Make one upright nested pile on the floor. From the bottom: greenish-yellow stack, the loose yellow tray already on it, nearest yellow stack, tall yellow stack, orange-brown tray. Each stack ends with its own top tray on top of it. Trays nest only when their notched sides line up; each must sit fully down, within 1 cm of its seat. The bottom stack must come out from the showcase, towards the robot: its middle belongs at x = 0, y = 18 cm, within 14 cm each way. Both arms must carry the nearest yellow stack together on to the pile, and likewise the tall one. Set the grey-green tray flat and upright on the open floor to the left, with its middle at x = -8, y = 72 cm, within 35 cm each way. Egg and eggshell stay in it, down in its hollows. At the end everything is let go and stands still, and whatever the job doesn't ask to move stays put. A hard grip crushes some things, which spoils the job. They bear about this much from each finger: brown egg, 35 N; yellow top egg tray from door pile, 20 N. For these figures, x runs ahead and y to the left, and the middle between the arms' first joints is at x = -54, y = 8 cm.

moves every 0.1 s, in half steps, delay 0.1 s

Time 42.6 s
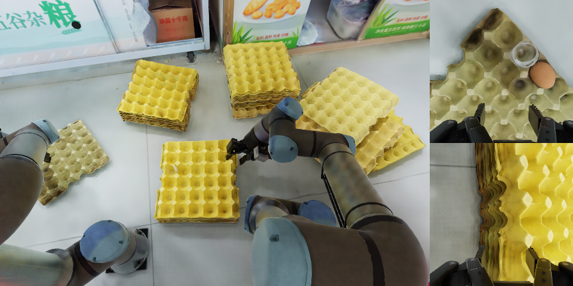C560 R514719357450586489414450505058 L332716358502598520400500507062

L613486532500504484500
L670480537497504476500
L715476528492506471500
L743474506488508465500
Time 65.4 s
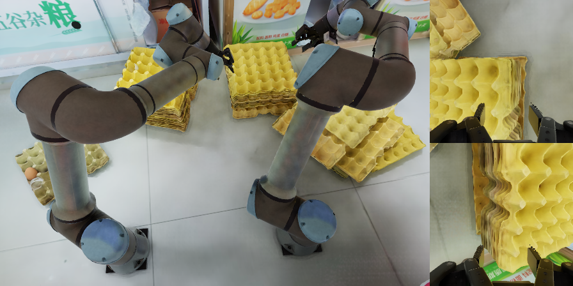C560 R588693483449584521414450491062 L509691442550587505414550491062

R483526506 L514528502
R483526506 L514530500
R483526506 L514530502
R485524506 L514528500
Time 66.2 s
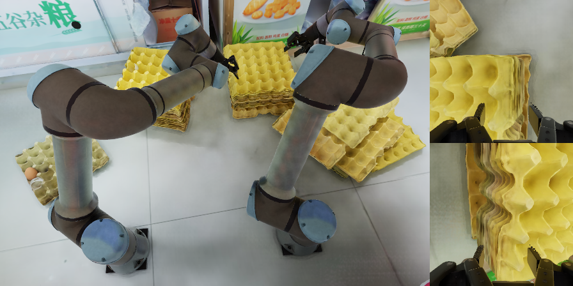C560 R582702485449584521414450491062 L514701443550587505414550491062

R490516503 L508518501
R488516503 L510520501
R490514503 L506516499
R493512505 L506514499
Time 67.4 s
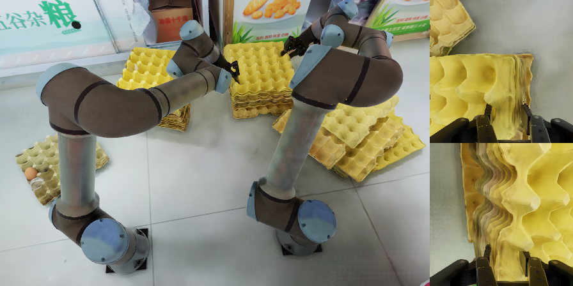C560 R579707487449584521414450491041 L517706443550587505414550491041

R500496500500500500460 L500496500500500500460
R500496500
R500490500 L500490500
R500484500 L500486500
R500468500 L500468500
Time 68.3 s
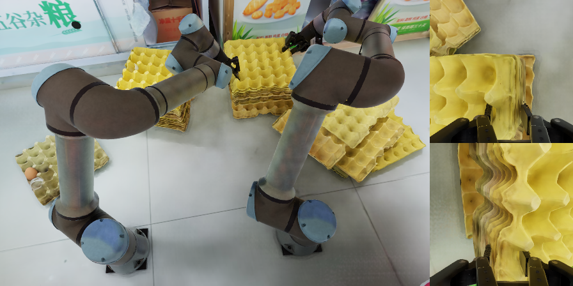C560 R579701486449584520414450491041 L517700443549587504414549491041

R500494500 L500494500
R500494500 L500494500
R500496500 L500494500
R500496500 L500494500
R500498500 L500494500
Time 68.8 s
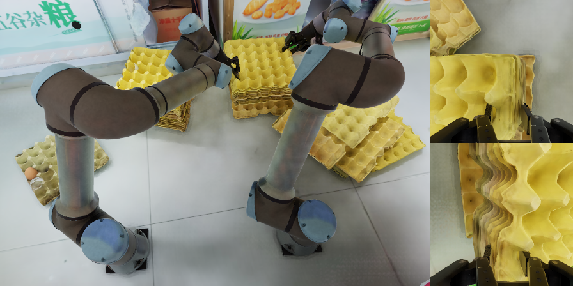C560 R579701486449584520414450491041 L517700443549587504414550491041

L500494500
L500496500
hold
hold
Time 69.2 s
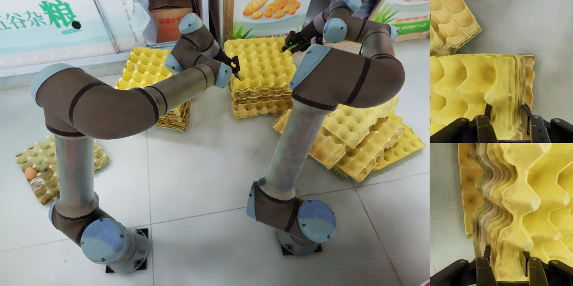C560 R579701486449584521414450491041 L517700443549587505414550491041

R500484500 L500482500
R500468500 L500468500
R498434500 L496434500
R494414499 L492416501
R479394495 L476394499500502500490
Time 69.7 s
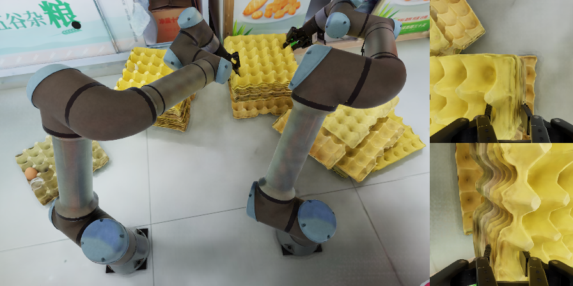C560 R578693486449584520414450491041 L517692442549587505414550491041

R467392492500502500490 L461392497
R444396487500504500490 L439396496500506500490
R434404484500506500490 L425406495
R421414478500508500490 L410416493500508500490
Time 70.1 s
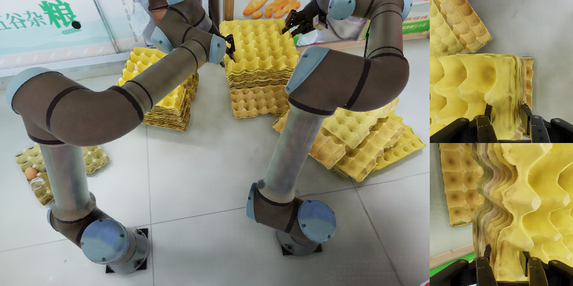C560 R570673484450584521414450493041 L507671442550587503413550493041

R416420476500508500490 L406422492500506500490
R410426475500508500490 L400426492500508500490
R410430477500506500490 L400430490500506500490
R408430475500506500490 L398430491500508500490
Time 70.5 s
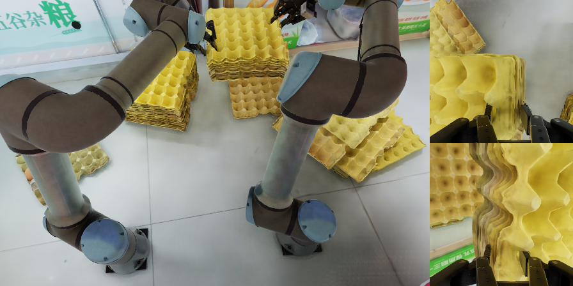C560 R554658480450584524414450497041 L489657440550587501413550497041

R408430475500508500490 L398432491500508500490
R408428475500508498490 L398430493500508500490
R408430475502508498490 L400432492500506500490
R408430475502506500490 L400430492500506500490
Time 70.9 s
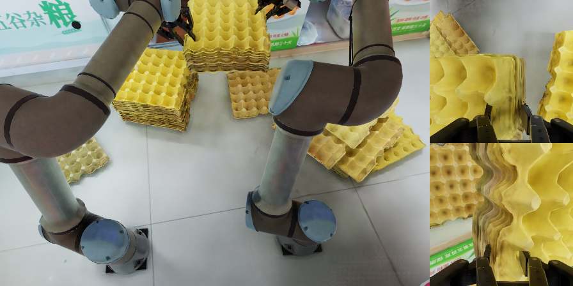C560 R539648476452584526413450501041 L473646439550587499413550501041

R408430475500508500490 L398432493500508500490
R408430475500508500490 L398432493500508500490
R408430475500508500490 L398436493500508500490
R441456483 L437462496
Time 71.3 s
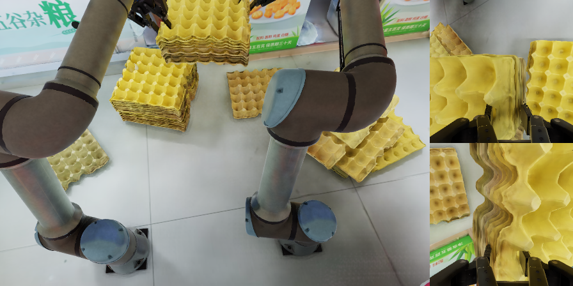C560 R522635471453584528414450505041 L455633437550587497413550505041

R477480495 L474486499
L500506502
L500506502
L500504500
hold
L500504500
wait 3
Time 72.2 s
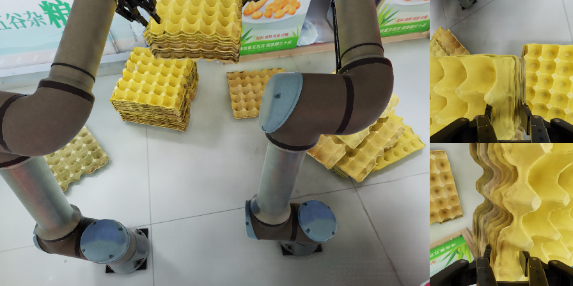C560 R517631470453584529414450506041 L449630437550587497414550506041

hold
R490504497 L488506500
R477508497 L476510499
R469512494 L466512498
R469510494 L468510498
R469512492500502500490 L467510496500502500490
R475508493 L473506495
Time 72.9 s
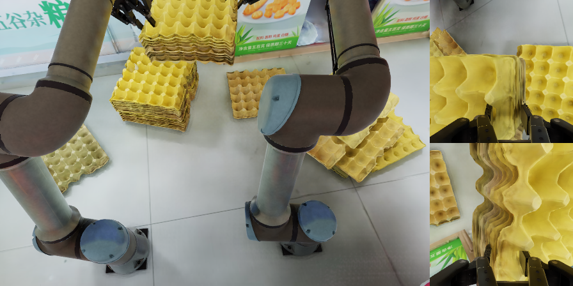C560 R512633469453584529414450506041 L443632436550587496413550506041

R475508493 L473506495
R475508495 L473508497
R469510494 L467508496
R469510494500502500490 L467508496500502500490
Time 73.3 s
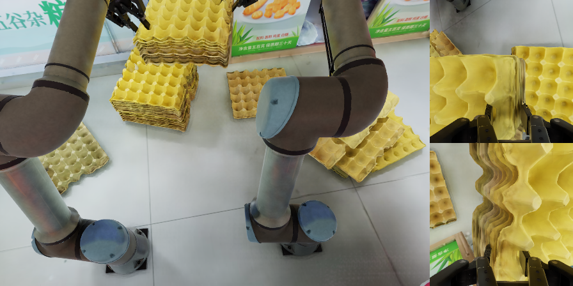C560 R507635468453584529414450507041 L438634436550587496414550507041

R469512492 L467508496
R477508495 L476504499
R479510495 L478506499
R475510495 L474508499
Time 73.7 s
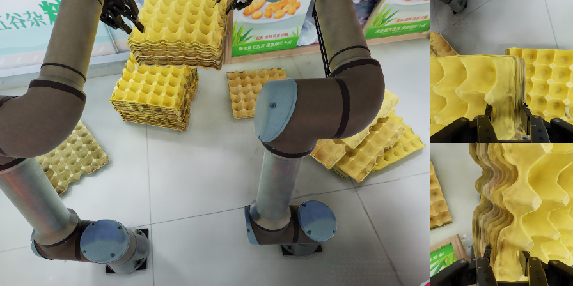C560 R503636467454584530414450507041 L434636435550587495414550508041

R469514492500502500490 L468512498
R469512492 L468510498500502500490
R471516492 L469512498
R481508496 L480506499
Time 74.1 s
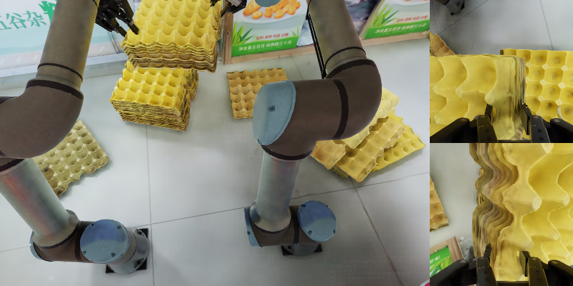C560 R497639466454584530414450508041 L428638435550587494414550508040

R481508494 L480508499
R477510495500502500490 L476510499
R469514494 L468512498502502500490
R469514494 L468512498
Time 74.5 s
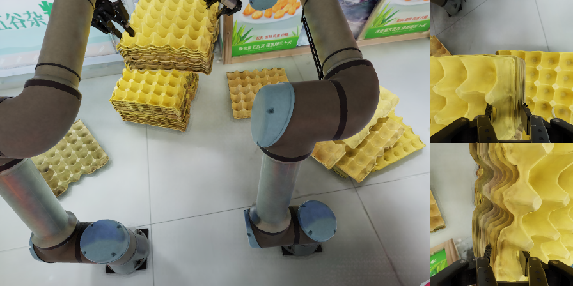C560 R493640465454583531414450509040 L424640435550587494414550509040

R473514493 L471512498
R473516493500502500490 L472512499
R473516493 L472512499500502500490
R471518494 L470514500
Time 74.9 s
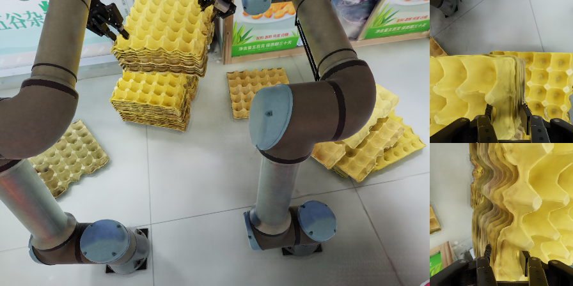C560 R489642464454583531414450509040 L420642434550587494414550510040

R471516494500502498490 L469514498
R475514495 L474510499
R475514493 L474512499500502500490
R475516493498502500490 L474512499
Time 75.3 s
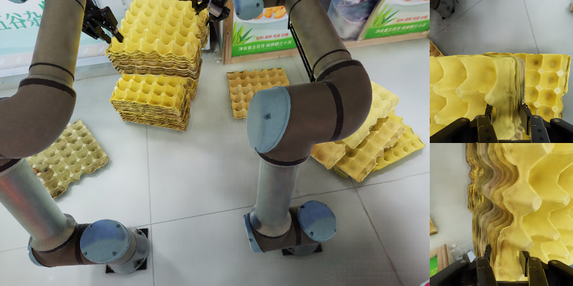C560 R485645463456584532414450510040 L415644434550587494414550510040

R471518492 L470514500
R471518494 L470514500500502500490
R481514494 L480512500
R481514494500502500490 L480512500
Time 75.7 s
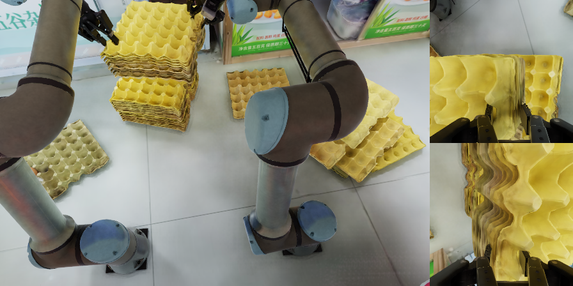C560 R479647462456584532414450511040 L409647434550586493414550512040

R479516493 L478512501500502500490
R473518491 L470516500
R473518493500502500490 L472516499500504500490
R475520493 L474516501
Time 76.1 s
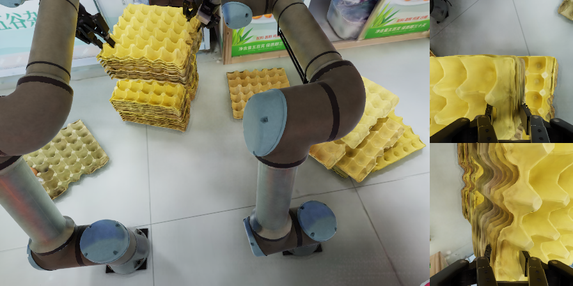C560 R476650461456584532414450512040 L406649434550586492414550512040

R477522493500504500490 L474520501500504500490
R477524491 L474520501
R481520492500504500490 L478516501
R485522492 L482518502500504500490
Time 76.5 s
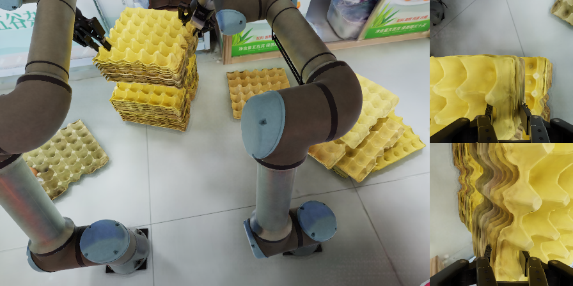C560 R472653460457584533414450514040 L401653434549586491415550514040

R487526492500504500490 L484522504
R487530492498504500490 L484526504502506500490
R487526492500506500490 L486522504
R491524495 L490524503
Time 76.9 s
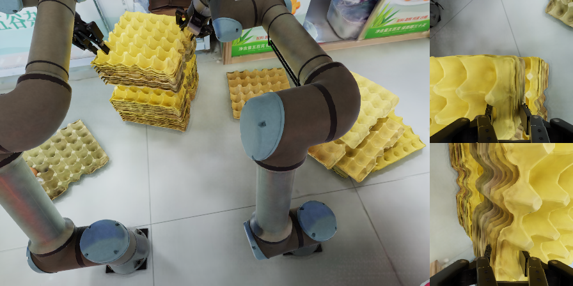C560 R470657459458584534415450516040 L398656434549586490415550516040

R496524497 L496522502
R498520498 L500522500
R498522498 L500518500
R498520498 L500516500
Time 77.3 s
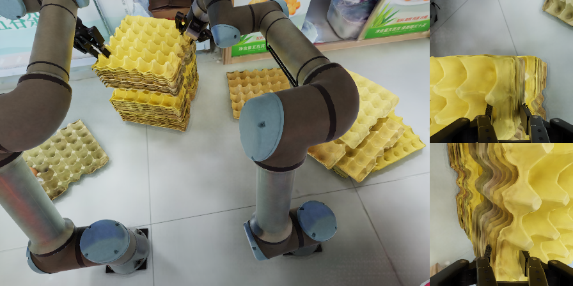C560 R470662459458584535415450517040 L398662435549586490415550517040

R498518498 L500510500
R498516498 L500510500
R498512498 L500506500
R498512498 L500504500
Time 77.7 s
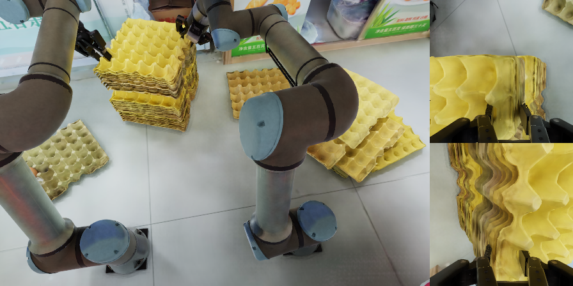C560 R470664459458584535415450517040 L398664435549586490415550517040

R498512498 L500504500
R498512498 L500504500
R498512498 L500504500
R498510498 L500502500
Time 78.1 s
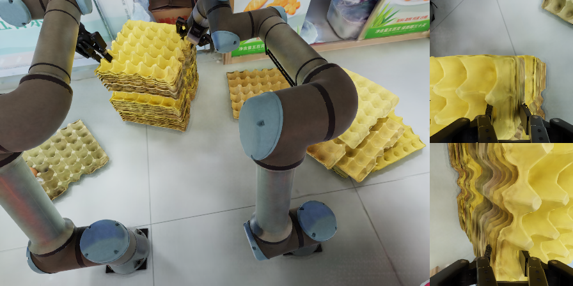C560 R470666459458584535415450517040 L398666435549586490415550517040

R498510498 L500502500
R498508498 L500502500
R498508498
R498508498 L500500500
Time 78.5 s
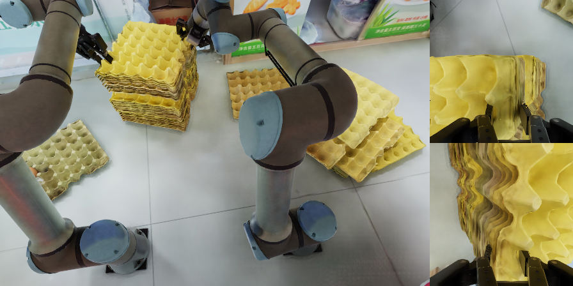C560 R470667459458584535415450517040 L398667435549586490415550517040

R498508498 L500500500
R498508498 L500502500
R498508498
R498508498 L500500500
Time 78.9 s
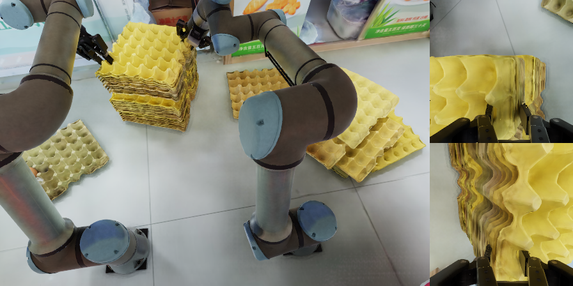C560 R470668459458584535415450517040 L398668435549586490415550517040

R498508496 L500500500
R498510496 L500502500
R498510496 L500502500
R498508498 L500502500
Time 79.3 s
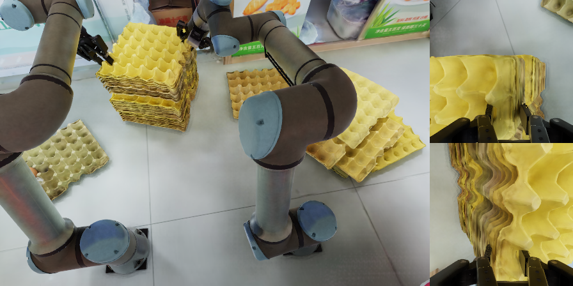C560 R470669459458584535415450517040 L398669435549586490415550517040

R498508498
R498506498
R498504496 L500496500
R498504496 L500496500
R498504496
R498504498
R498504498
R498502498
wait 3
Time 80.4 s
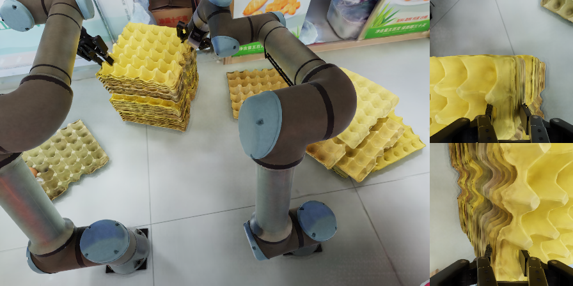C560 R470669459458584535415450517039 L398669435549586490415550517040

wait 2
R500502498498498500523 L500498500500502500522
R500502498498498500523 L500498500500500500522
R500500498498498500523 L500498500500500500522
R502498500500500500515 L498504500498500502515
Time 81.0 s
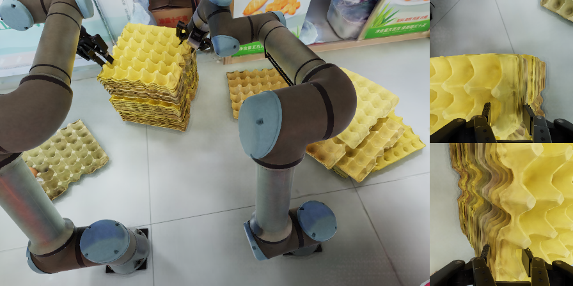C560 R469670458458584534415450517061 L398668435550586491415550517060

R502496500 L496500500
R504494500 L496498500
R513476492 L486484502
R520458485 L476470503
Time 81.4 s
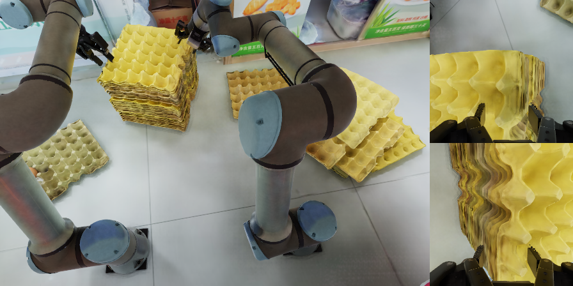C560 R470669458458584534415450517062 L397667435549587490415550518061

R537428473502502500473 L457436509498500500526
R546408464502502500473 L447418511498500500526
R564392476497508492475 L437402514498500500524
R571394491492514485492 L437404512498500500511
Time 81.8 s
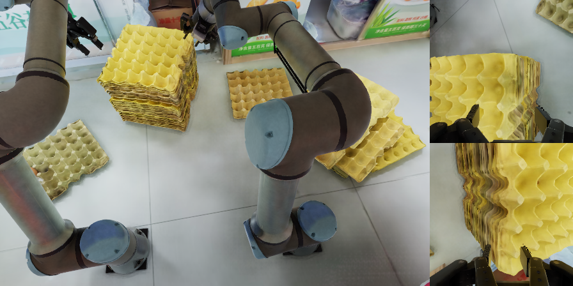C560 R476657453458584534415451518039 L390653436549587490415550517082

R585400505490520481500 L437406512
R593408503490522481500 L439406512
R563446502494514487500 L461446509
R529474502499506494500 L482482504
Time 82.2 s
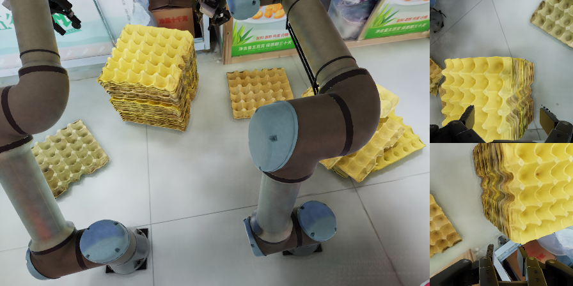C560 R490640453472590533413462530035 L380635438549587490415550517087

L496510500
L498506500
L498506500
L498508500
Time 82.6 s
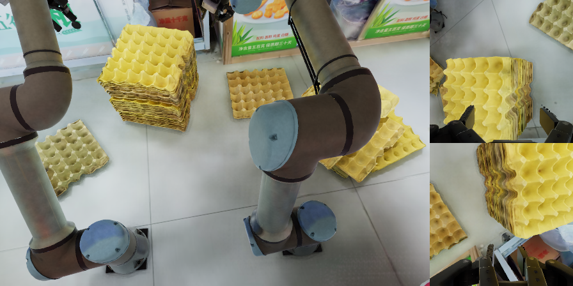C560 R492638453473591533413463531035 L379634439549586490415550517087

L498506500
L498504500
L498504498
L498504498
L498508500
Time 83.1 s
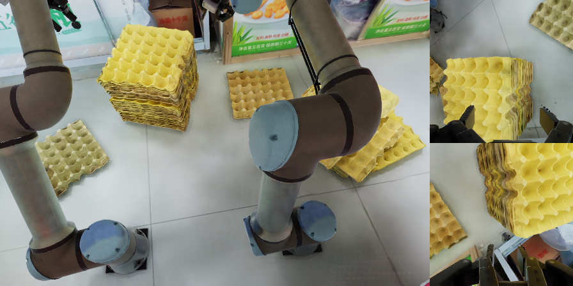C560 R492638453473591533413463531035 L379634439549586490415550517087

hold
hold
L498508500
L498508500
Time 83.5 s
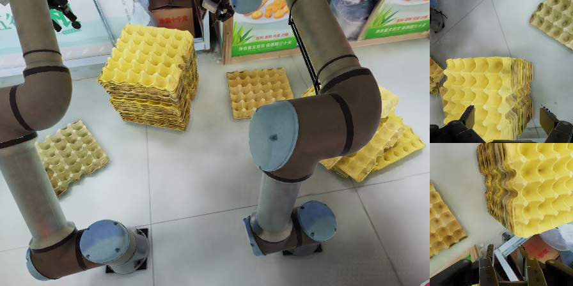C560 R492638453473591533413463531035 L379634439549587490415550517087

L498506500
L498504500
L498504500
L498506500
